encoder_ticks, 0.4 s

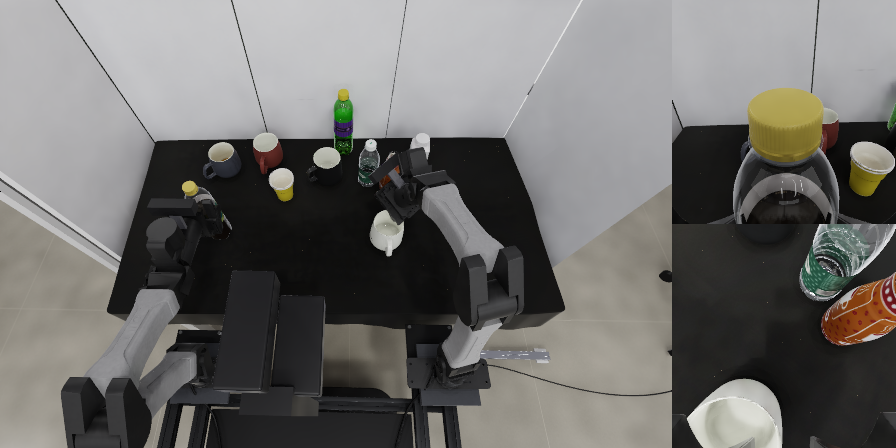R joints 14 103 84 -44 -9 -28, 393 -204 94, 40 25 -88, 67 -74 9, 46. L joints -1 59 32 16 0 0, 362 299 175, 98 -2 -18, -2 -100 0, 58. Camera -95 -45 934, 48 2 -88, 1 -100 -2
2205,3217,3004,1543,1949,1729,46,2040,2722,2416,2236,2050,2049,58

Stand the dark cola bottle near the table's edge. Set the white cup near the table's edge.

2212,3239,2973,1587,1953,1734,46,2040,2722,2416,2236,2050,2049,17
